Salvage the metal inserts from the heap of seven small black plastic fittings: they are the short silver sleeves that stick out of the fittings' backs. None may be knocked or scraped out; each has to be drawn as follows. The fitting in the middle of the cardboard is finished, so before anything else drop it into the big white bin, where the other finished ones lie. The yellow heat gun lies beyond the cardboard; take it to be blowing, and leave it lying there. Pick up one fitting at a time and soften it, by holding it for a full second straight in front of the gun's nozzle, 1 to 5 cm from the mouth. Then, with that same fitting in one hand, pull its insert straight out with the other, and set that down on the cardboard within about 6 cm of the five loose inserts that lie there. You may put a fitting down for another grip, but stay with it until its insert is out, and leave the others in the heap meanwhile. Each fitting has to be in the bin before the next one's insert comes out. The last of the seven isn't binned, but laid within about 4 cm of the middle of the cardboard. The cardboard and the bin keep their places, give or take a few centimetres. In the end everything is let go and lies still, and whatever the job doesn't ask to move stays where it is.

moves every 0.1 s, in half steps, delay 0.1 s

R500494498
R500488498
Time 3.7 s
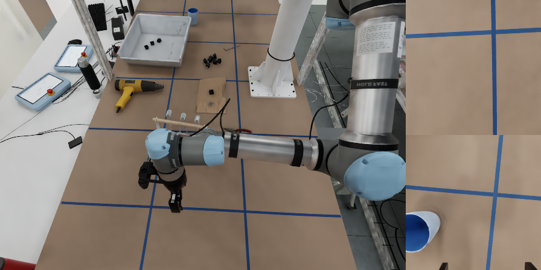C555 R481700726503600497494504600088 L481699325510599491507508599087

R504458474
R506430451
R514406400
R520392356
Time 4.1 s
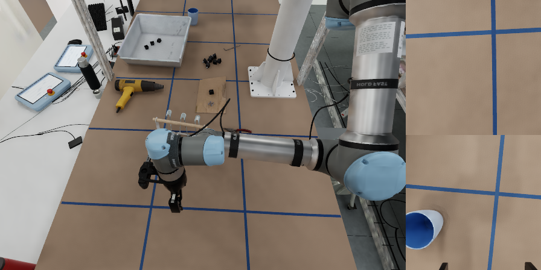C555 R481696724503600497494504600088 L481699325510599491507508599087

R525406317
R530426291
R533452276
R535472270
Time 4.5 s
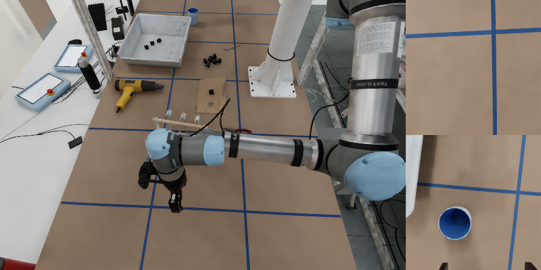C555 R484685704503600497494504600088 L481699325510599491507508599087

R536484266500498502460
R536492266500498502460
R536494264500498502460
R536496264
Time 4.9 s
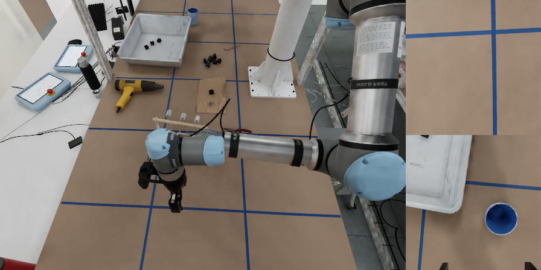C555 R488682677503600497494503600081 L481699325510599491507508599087

R536498264502498502472
R536498264502498502487
R538498264
R538498264
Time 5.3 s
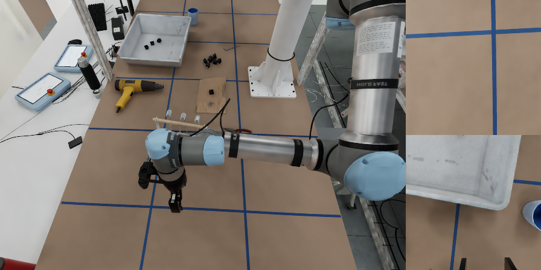C555 R492682648502600498493502600047 L481699325510599491507508599087

R538498264
R538498264500498500500
R538498264
R538498264500496502500
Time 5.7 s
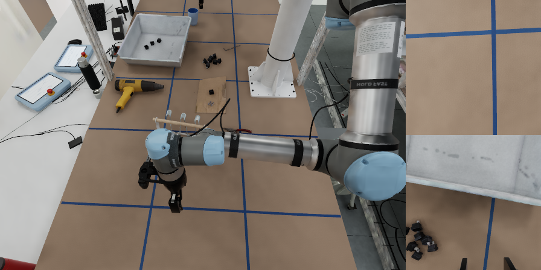C555 R496682620502600498493502600046 L481699325510599491507508599087

R538496264
R538498264
R538498264
R538498264
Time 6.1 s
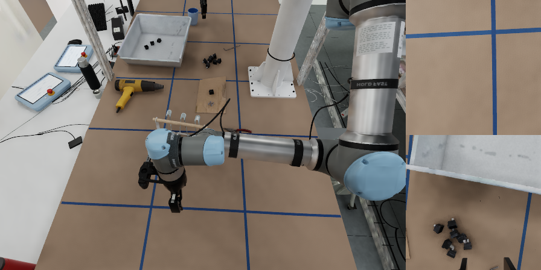C555 R500682592501600499491502600046 L481699325510599491507508599087

R538504264502498500500
R538510264
R538538264
R538564264
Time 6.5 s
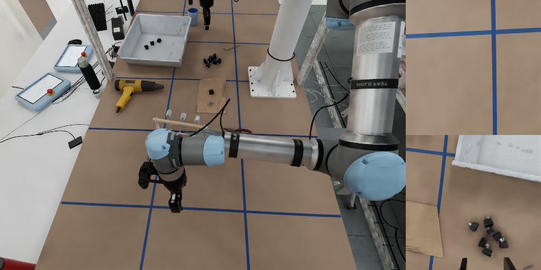C555 R504683564501600499491501600046 L481699325510599491507508599087

R538598264500498502500
R538624264
R538644266
R539654268
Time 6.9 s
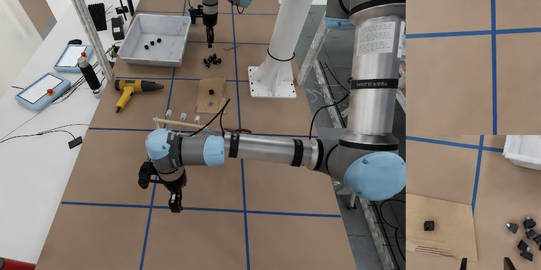C555 R508694536501600500490500599046 L481699325510599491507508599087

R533660295500498502500
R529662323
R523648374
R517636416
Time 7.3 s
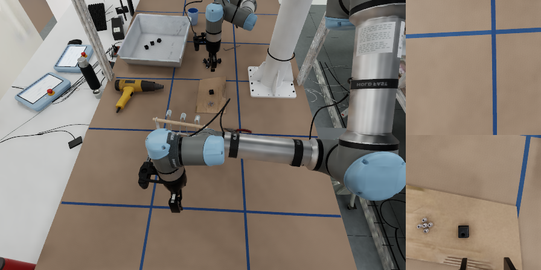C555 R512713511500600500489500599046 L481699325510599491507508599087

R510602451
R506572473
R503542486
R501522492
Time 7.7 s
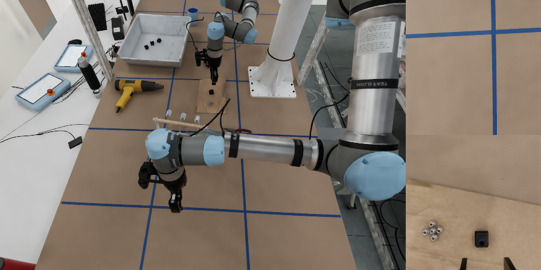C555 R513727503500600500489500599046 L481699325510599491507508599087

R501510494
R502502496
hold
hold
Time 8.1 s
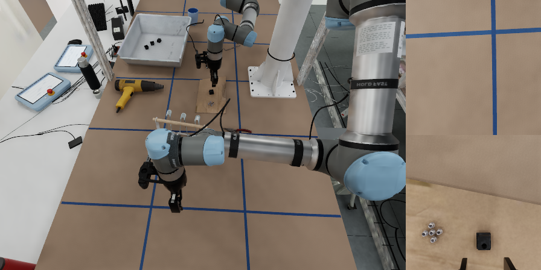C555 R513729503500600500489500599046 L481699325510599491507508599087

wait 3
R498504502
R494510502
R490534505
R485558507
R487580507
R489594509
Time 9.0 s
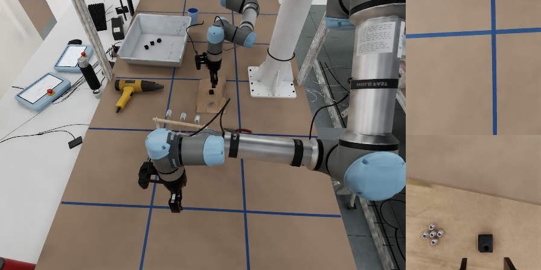C555 R513731502500600499489501599046 L481699325510599491507508599087

R493594509
R497588506
R499574506
R499560506
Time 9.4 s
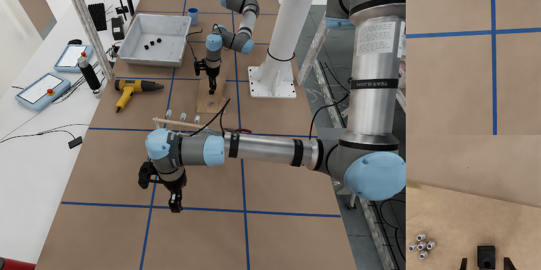C555 R512742503500600499489501599046 L481699325510599491507508599087

R501544506
R501530506
R501520506502500498460
R501514506502500498460
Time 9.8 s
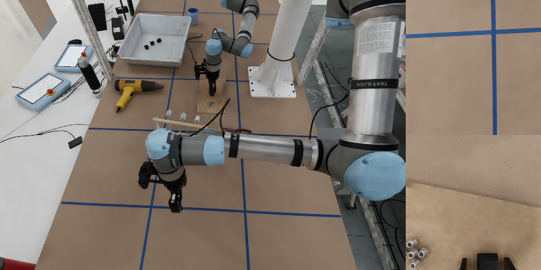C555 R512747503500600499489500599046 L481699325510599491507508599087

R500510504502500498460
R500508504
R500500500500500500467
R500500500500500500476
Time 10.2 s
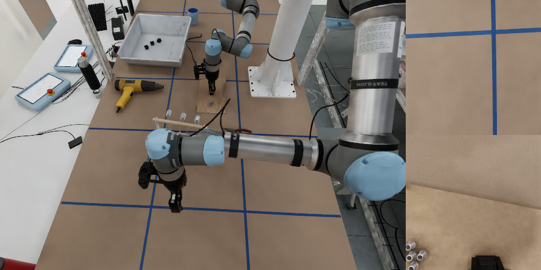C555 R511747503500600500489500599024 L481699325510599491507508599087

R500500498500500500476
R500500498500500500476
R500500500500500500523
R500500500500500500523
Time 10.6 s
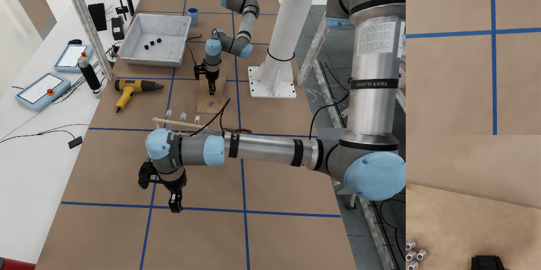C555 R511747503500600500489500599024 L481699325510599491507508599087

R500500500500500500523
R500500500500500500523
R500500500500500500516
R500498500
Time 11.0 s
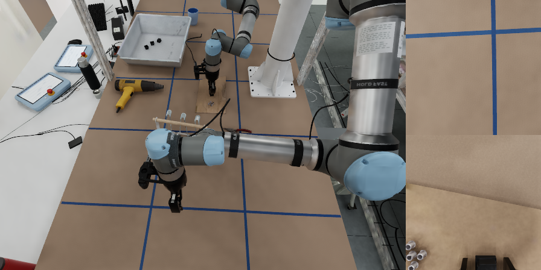C555 R511747503500600500489500599046 L481699325510599491507508599087

R500486500
R500474500
R500446500
R498422500
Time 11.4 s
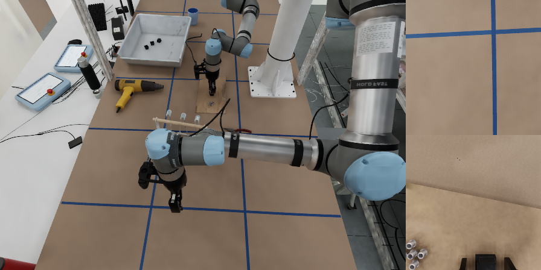C555 R511746503500600500489500599047 L481699325510599491507508599087

R496412500
R496408502
R498426502
R498442504
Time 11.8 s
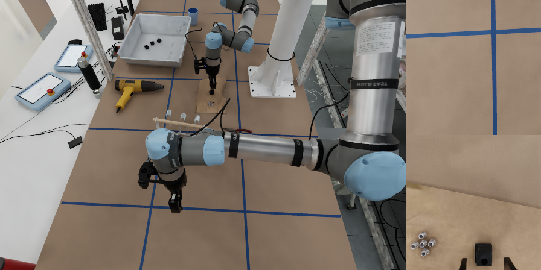C555 R512738503500600500489500599047 L481699325510599491507508599087

R498464502
R498478502
R498488502
R498492502
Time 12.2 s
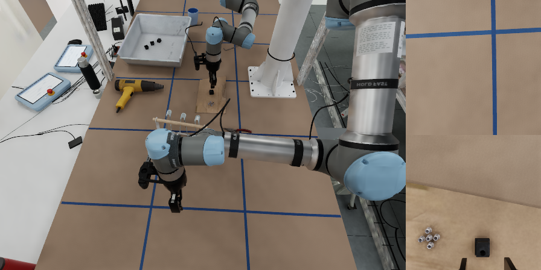C555 R512731503500600500489500599047 L481699325510599491507508599087

R496496502
R496498502
R496498502
hold
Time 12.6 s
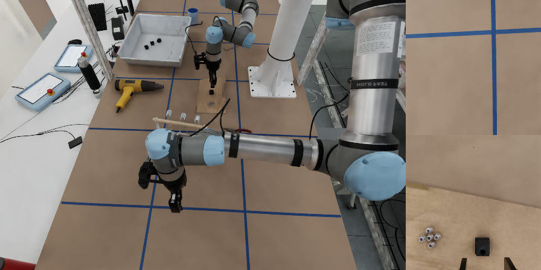C555 R512731503500600500489500599047 L481699325510599491507508599087

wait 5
R502506498
R502512498502502500500
R502536498
R504558498502504498500
R504576496
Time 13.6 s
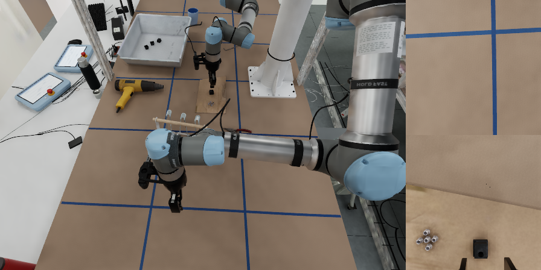C555 R511732504500600500490500599047 L481699325510599491507508599087

R504586496
R504582496
R504572496
R504558496
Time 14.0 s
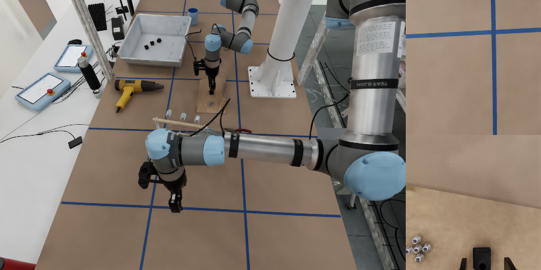C555 R511742504501600501491499600047 L481699325510599491507508599087

R504546496
R504530496
R504518496
R504510496498500500460
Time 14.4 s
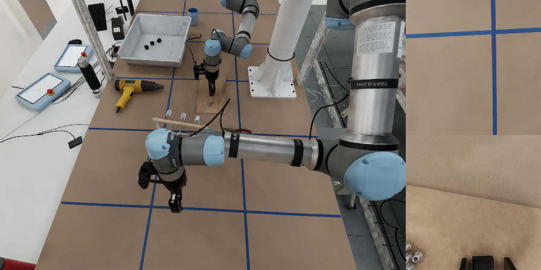C555 R511748504501600501491499600047 L481699325510599491507508599087

R504510500500500500460
R506510499500500500460
R506510501
R500500500500500500463
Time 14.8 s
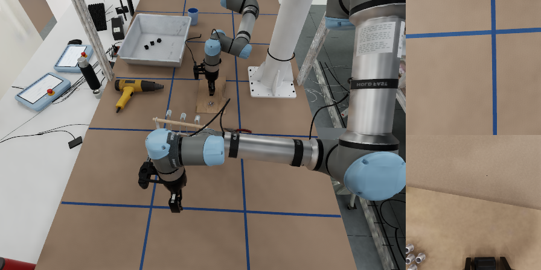C555 R511747503500600500491500600030 L481699325510599491507508599087

R500500500500500500476
R500500500500500500476
R500500500500500500476
R500500500500500500524
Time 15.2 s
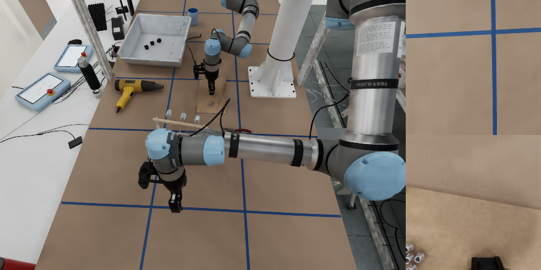C555 R511747503500600500491500600024 L481699325510599491507508599087

R500500500500500500524
R500500500500500500524
R500500500500500500524
R500500500500500500517
